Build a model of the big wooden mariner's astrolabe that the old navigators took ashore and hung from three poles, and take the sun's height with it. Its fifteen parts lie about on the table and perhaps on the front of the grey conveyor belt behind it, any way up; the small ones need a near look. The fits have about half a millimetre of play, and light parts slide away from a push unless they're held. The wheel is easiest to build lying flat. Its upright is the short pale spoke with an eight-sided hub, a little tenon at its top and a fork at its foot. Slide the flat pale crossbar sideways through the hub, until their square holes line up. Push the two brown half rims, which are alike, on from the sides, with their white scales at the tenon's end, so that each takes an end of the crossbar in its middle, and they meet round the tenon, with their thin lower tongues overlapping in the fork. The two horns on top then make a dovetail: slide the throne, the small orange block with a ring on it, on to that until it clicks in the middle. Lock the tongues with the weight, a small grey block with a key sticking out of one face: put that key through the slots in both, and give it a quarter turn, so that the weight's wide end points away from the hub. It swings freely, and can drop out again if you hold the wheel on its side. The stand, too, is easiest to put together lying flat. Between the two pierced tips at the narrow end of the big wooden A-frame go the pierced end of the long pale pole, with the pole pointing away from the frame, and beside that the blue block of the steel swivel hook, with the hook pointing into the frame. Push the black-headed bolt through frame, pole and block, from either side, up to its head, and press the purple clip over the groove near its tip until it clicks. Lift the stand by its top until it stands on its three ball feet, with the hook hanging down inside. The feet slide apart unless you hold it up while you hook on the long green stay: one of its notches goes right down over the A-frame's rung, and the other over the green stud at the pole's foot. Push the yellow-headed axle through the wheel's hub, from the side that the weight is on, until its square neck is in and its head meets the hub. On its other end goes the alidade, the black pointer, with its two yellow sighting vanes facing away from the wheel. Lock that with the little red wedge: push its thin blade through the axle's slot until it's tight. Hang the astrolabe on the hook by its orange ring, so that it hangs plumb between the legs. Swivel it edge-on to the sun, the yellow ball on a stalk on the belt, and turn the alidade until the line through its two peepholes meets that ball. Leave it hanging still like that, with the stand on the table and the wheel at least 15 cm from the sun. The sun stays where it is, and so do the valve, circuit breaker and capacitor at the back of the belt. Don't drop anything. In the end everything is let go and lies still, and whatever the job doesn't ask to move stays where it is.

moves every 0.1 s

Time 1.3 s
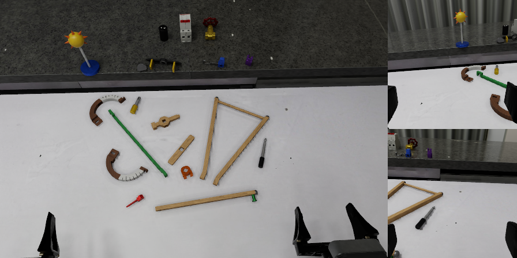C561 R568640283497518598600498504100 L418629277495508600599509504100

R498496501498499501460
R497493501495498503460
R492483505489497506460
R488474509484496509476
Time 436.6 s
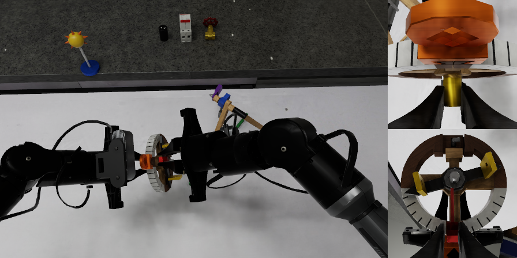C561 R485615299429568516508531405010 L477629304570566529509532406016

R500503499
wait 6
R500501500
hold
hold
R501501500
hold
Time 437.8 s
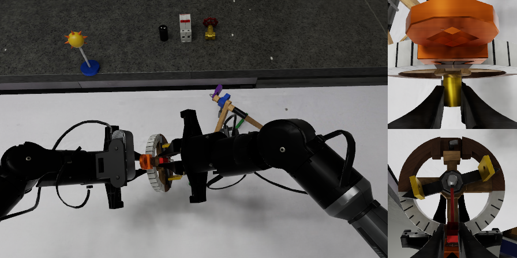C561 R486616298429569516508530405010 L477629304570566529509532406016

R501501501
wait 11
R500501500
hold
hold
R500501500
hold
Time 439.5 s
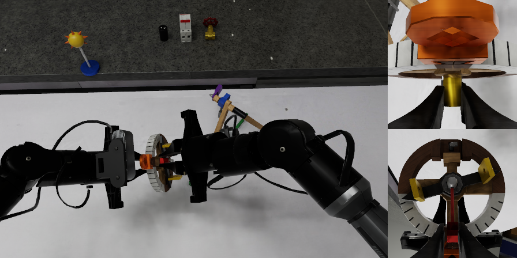C561 R486617299429569516508530405010 L477629304570566529509532406016

hold
R500501500
hold
R500502500
hold
R500502500
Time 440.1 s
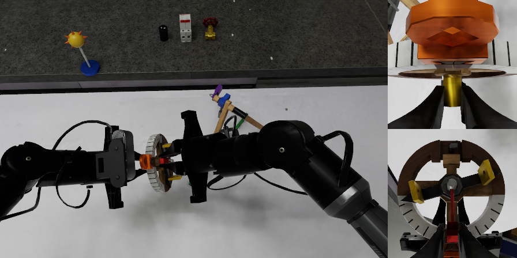C561 R486617299429568516508530405010 L477629304570566529509532406016

hold
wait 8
R500502501
R501503502
R502504502500501500491
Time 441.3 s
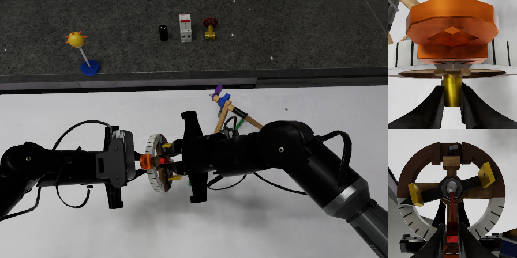C561 R486618299429568516508530405010 L477629304570566529509532406016

R502504503499502501491
R502505504
R502505503
R502507503
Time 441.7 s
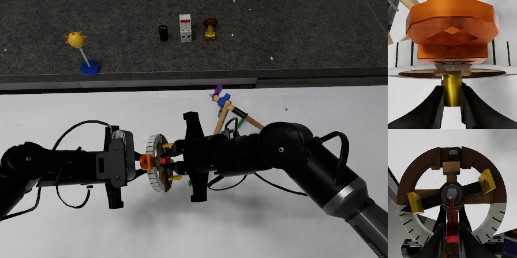C561 R486620300428568516506529405010 L478629304570566529509532406016

R502508504
R502509504
R502509504
R502507503
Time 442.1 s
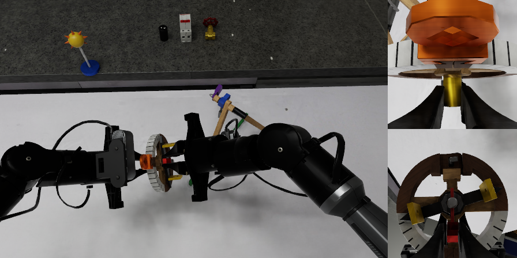C561 R487622300428567516506530405010 L478629304570566529509532406016

R502507503
R502506502 L500499500
R502506502
R502506501499500498491 L500498499
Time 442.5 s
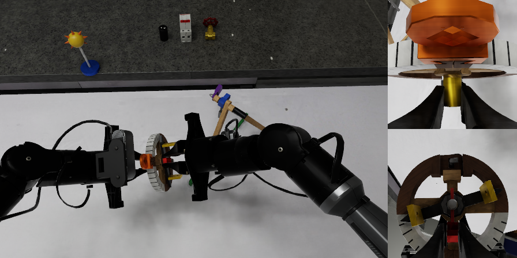C561 R487622301428567517506530405010 L477629304569566529509532406016

R502506501 L501498499
R502506501 L501498499
R502506501 L500498499
R502505501 L501498500
R502504501 L501498500
R502503500 L501498500
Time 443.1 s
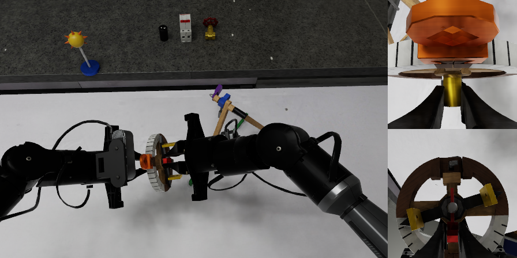C561 R486623301428567516506530405010 L477629304569566529509532406016

R502502500 L501498500
R502502500 L501498500
R502502500 L501498500
R502502500 L501498500
R501501500 L500498500
R501501500 L500498500
hold
L500498500
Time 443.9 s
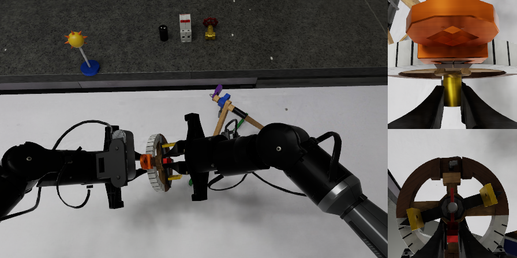C561 R487623301428567516506529405010 L477629304569566529509532406016

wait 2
R501501500499500499514
R501501500499500499513
R500501500500500500509
R495494497 L499506499
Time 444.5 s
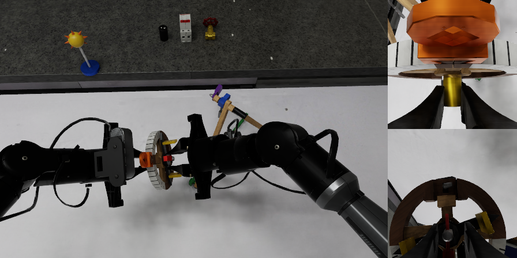C561 R489626302431571516507528404021 L478626304570564530509534406016

R494491497501499503500 L499509499
R495491497501499503500 L499508499
R500486496501499503500 L499508499
R506481495 L499507500
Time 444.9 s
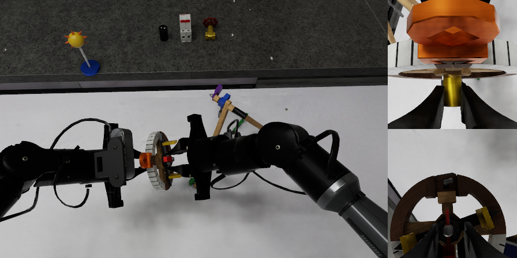C561 R488625301430570515506528404021 L478627304570565530509533406016

R514475494504497501500 L499506500
R519472494507496499500 L499504500
R514477494512492496500 L499502500
R509485495516489494500
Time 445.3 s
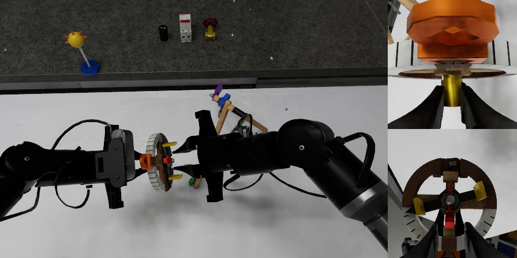C561 R493617299429569517512535407021 L478628304570565529509532406016

R505492496519487492500
R503494496520486492500
R501494496521486492500
R501493497521486492500
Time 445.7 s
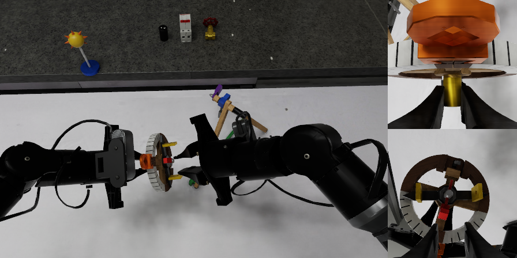C561 R494616297432571519530550419021 L478628304570565529509532406016

R501493499521487492523
R501494500521487492523
R501494501522487492511
R501494502522487492500
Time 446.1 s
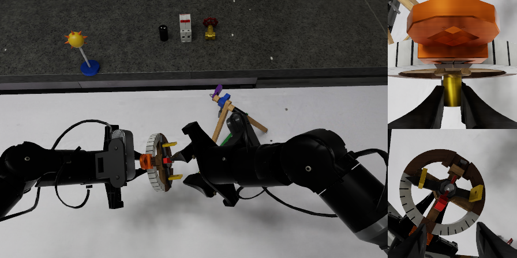C561 R494615295434572522546562437043 L478628304570565529509532406016

R501494503522487492500
R502495503522487491500
R502495503522487491500 L501501500498499499490
R502495504522487491500 L501501499497497498490
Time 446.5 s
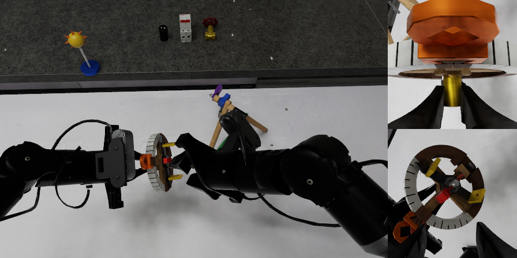C561 R495614293436572525561568459043 L478628303570566529509532406016

R502495504522487491500 L501501499493491497490
R502496505522487491500 L502501498490487496490
R502496505522488491500 L502499498488483495490
R502497506522488491500 L502497497488482494490
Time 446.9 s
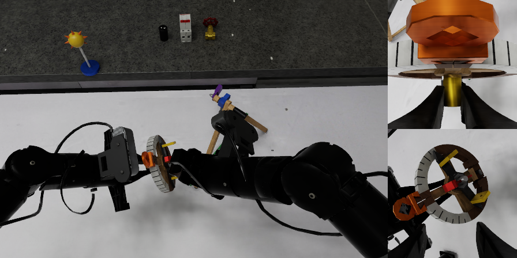C561 R496613292437572529572568485043 L478630303568567530524519405016

R502497506522488491500 L501496497488482494490
R502497507523487490500 L501496498489481494490
R502497507523487490500 L501496498489481493490
R502497508523487490500 L501496499490481493490
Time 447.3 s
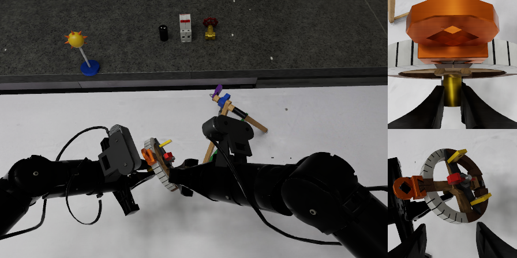C561 R496613291439572533578561511043 L479630301566567534544502410016

R502496508522488490500 L500495500490481493490
R502496508522488491500 L500495500490481493490
R502496508522488491500 L500494500491481492490
R501496509523487490500 L499494500491481492490
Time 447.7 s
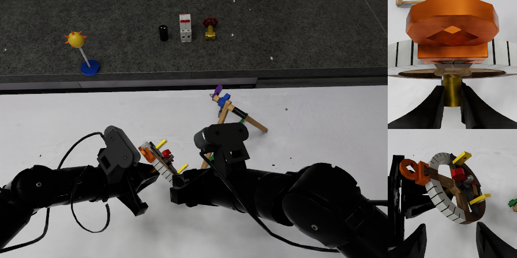C561 R497613290440571537580549535043 L480631300564567537561484422016

R501495509523487490500 L499494501492482492490
R500495510523487490500 L499493502492482492490
R500495510523487490500 L499493503494483493490
R500494510523487490500 L498493503496485494490
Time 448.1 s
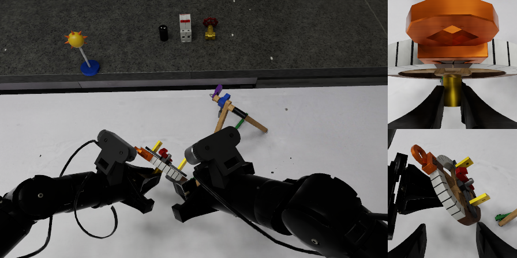C561 R497613290441570540576532556043 L480630298563566540572469439016

R500494510523487490500 L498493504499489496490
R499494510523487490500 L497493505501492497490
R499494510524487490500 L497493506503495499490
R499493510524488490500 L497493507504497500490
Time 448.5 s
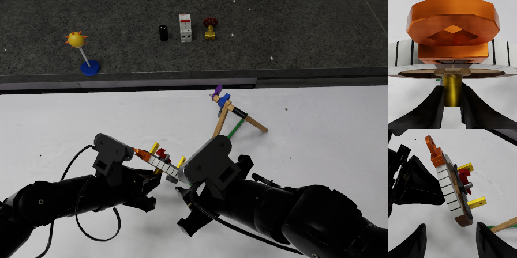C561 R498613290442569543567511573043 L480631298562566542576463446016

R498493510524487490500 L497493507505498501490
R497493510523487490500 L497493507506499501490
R497493510522488491500 L497493507506499501490
R497493510520489492500 L498494506505499501490
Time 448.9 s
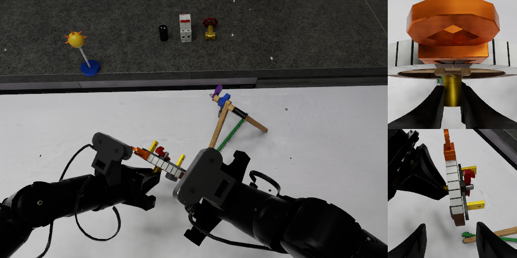C561 R498613289442567546555490583043 L480630299562565544576464446016

R497493510517492495500 L498496504503500501490
R496493510514494497500 L499498503
R496492510511497499500 L500498502
R496492510509499500500 L500498501
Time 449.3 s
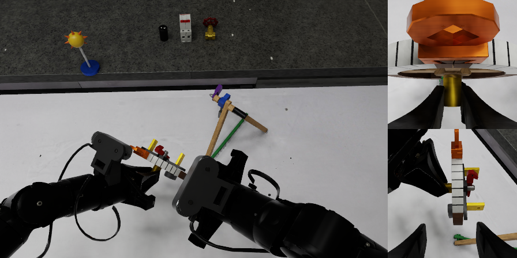C561 R498613289442566548549482585043 L479629299561565545576465446016

R496492510508500501500 L500498501
R496492511507500501500 L500498501
R496492511506500502500
R497493509505500501500
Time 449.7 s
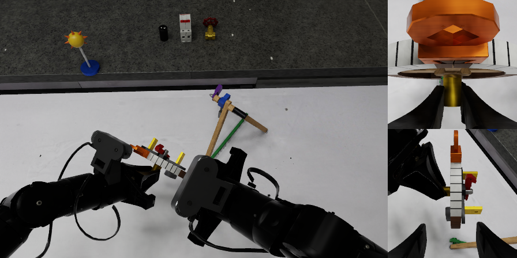C561 R497612290441564550548478585043 L480629299562564545576466445016

R498496507504500501500
R499498505
R499500503
hold
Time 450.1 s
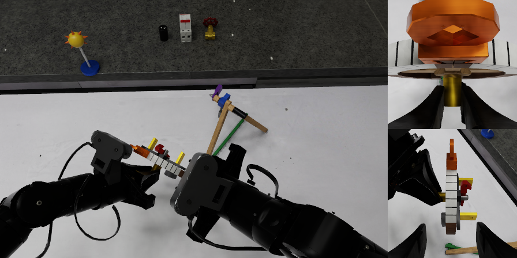C561 R497610291440562552548476584043 L480629299562564545576466445016

R501502501
hold
hold
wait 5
R495504502499500500500
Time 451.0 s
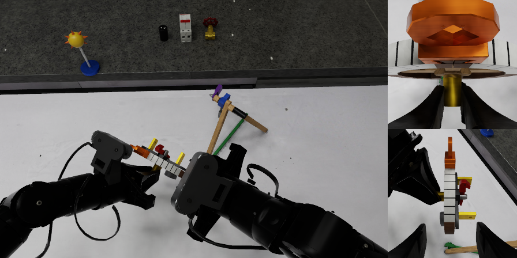C561 R497611292441562552549476584043 L480629299562565545576466445016

R492507505
R488510508499501500500
R486510508
R489506506
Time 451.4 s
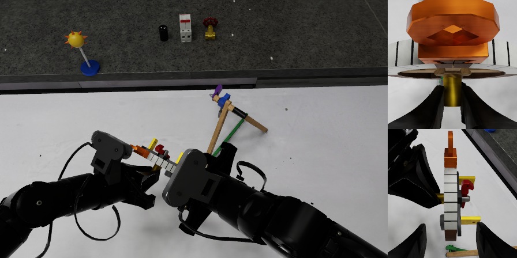C561 R494615295442564551549477584043 L480629299562565545576465445016

R490504505
R491504504
R492502503
R494502503
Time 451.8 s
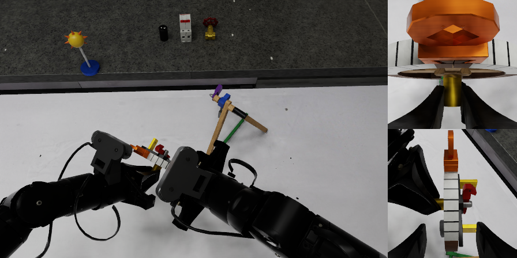C561 R491618297442564551550477584043 L480629299562565545576465445016

R494502503
R494502503
R495501503
R496500503
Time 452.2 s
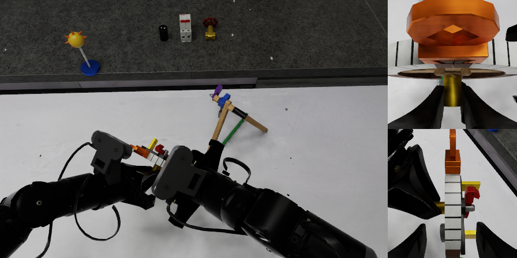C561 R490620298442564551549477584043 L480629299562565545576465445016

R497499502
R498498501
R499496501
R500496500
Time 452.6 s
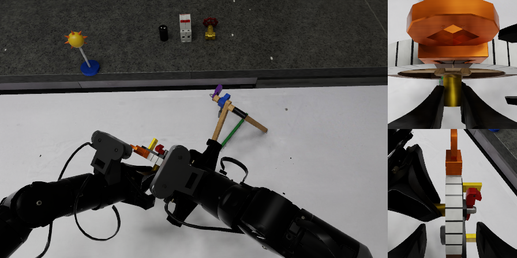C561 R489621298442564551549477584043 L480629299562565545576465445016

R500496500
R500495500
R501495500
R501496500
R500496500
R500496499
R500496499
R500497499
R500497499
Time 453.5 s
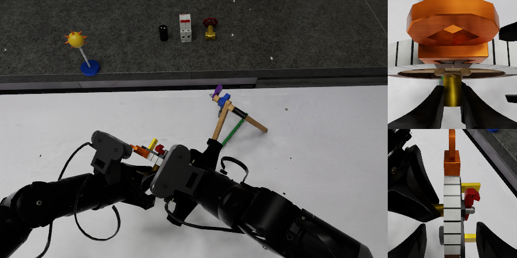C561 R489620298442563551550477584043 L480629299562565545576465445016

R500498499
hold
hold
hold
hold
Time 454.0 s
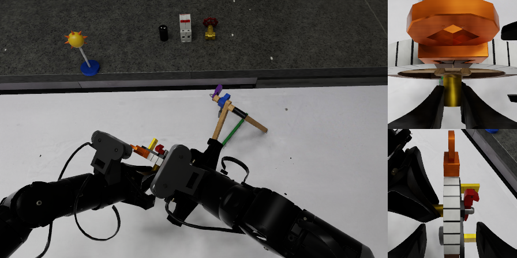C561 R489620298442563552550477584043 L480629299562565545576465445016

R500500500500500500460
R500500500500500500460
R500500500500500500472
R499500500500500500487
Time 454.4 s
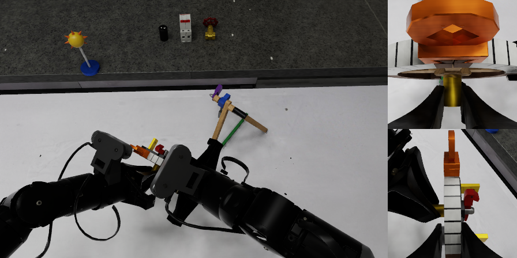C561 R489620298442563552550477584014 L480629299562565545576465445016

R499500500500500500487
R500500500500500500487
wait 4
L500501500501500500514
L500501500500500500511
L500501501500500500507
L500504500
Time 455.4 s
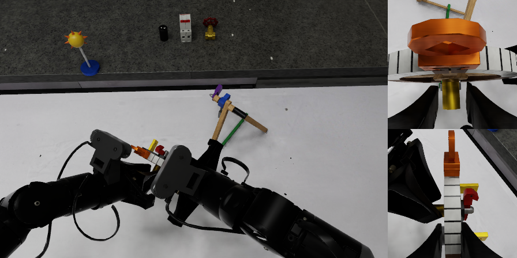C561 R489620298442564551550477584014 L480628299562564546576466445026

R499498500 L500505499
R499498500 L500505499
R499498500 L496502498
R499498500 L493498496
R499498500 L488493491
L484488486
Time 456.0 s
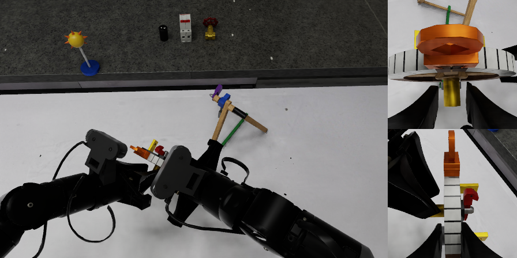C561 R489620298442564551549477584014 L478625298562563546576466445026

L485490487
L489494489
L493499493497500501500
L496502496
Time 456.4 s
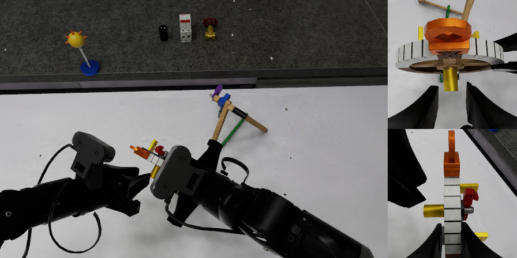C561 R489620298442564551549477584014 L475623296562564546576466445026

L498502498
L498502499
L498502499
L499501499
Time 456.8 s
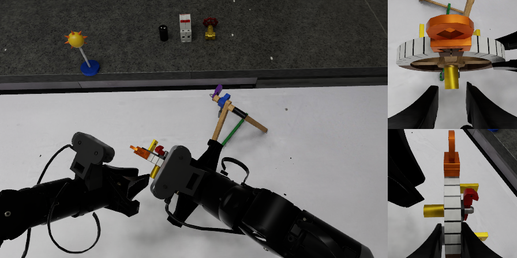C561 R489620298442564551549477584014 L475623295562564545576465445026

hold
hold
hold
hold
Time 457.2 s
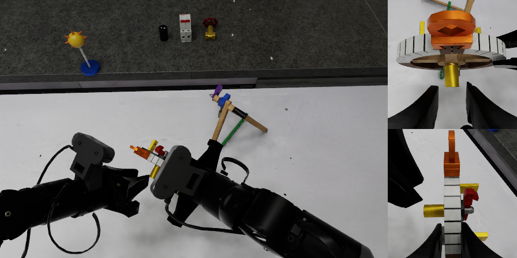C561 R489620298442564551550477584014 L474623295562565545576465445026

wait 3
R507498500501501500490
R514497500502502501490
R528498499504504501490
R540500499505506502490
R543502499505507501490
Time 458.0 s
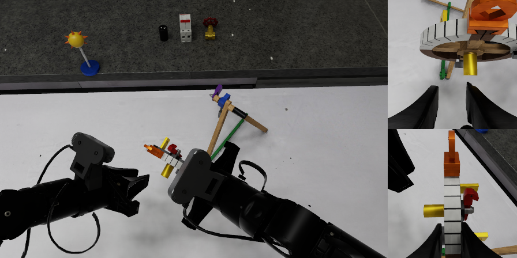C561 R498618297443559557553474581014 L474623295562565545576465445026

R544505500506508501490
R545507501507508501490
R546509501507508501490
R531509502505505500490
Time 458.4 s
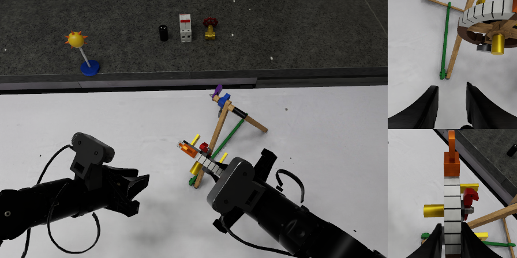C561 R512618297446553566560469574014 L474623295562565545576465445026

R530512500505505500490
R534516499506506500490
R541519497507507500490
R528516499504505499490
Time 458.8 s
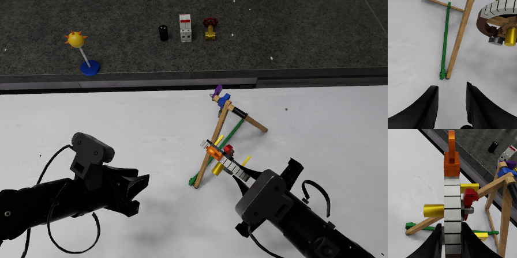C561 R523621296449546573565465567014 L474623295562565545576465445026

R526519498504504499490 L501500501499499500500
R529523496506504499490 L502500502498498499500
R535529494507505499490 L503500503497498498500
R524524496504503497490 L502502503497498498500
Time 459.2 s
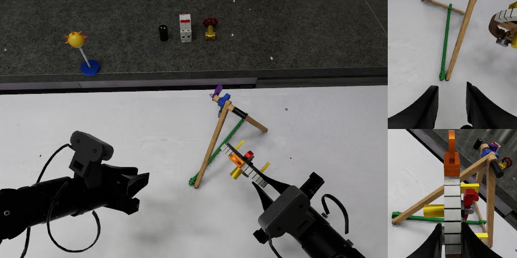C561 R533625294453539579569461561014 L474622296562564545577464447026

R523525498505504497490 L505503505494497497500
R527527498508505497490 L509503506491495495500
R532531497509507498490 L511502508488493493500
R528534498509506496490 L513502510485491491500
